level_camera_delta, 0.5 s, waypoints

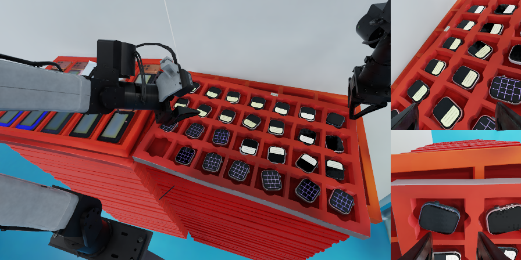R 345 429 368, -3 100 -3, -35 -4 -93, 39. L -57 349 376, 79 51 34, 16 35 -92, 65. Camera 465, -11 77 62, 99 14 0

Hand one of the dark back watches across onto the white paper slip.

R504516511501505497499 L500500500500500500501
